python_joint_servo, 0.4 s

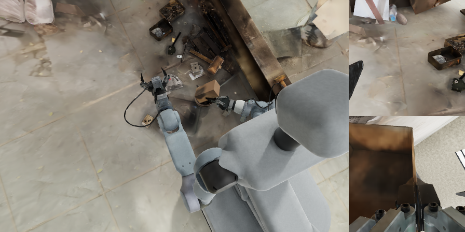R joints -54 44 -50 90 -121 -38 -1, 328 -7 178, 70 70 -17, -56 68 48, 2. L joints 79 -77 -32 -115 -9 23 4, 539 222 364, 96 -12 -26, -13 -99 -3, 101. Camera 63 314 1439, 20 -8 -98, -44 -90 -1
right.servo_j([-0.947, 0.771, -0.872, 1.576, -2.109, -0.665, -0.012])
right.gripper.move(0.002)
left.servo_j([1.371, -1.346, -0.553, -2.010, -0.165, 0.400, 0.064])
left.gripper.move(0.101)

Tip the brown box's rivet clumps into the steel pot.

right.servo_j([-0.950, 0.771, -0.870, 1.576, -2.113, -0.664, -0.009])
right.gripper.move(0.000)
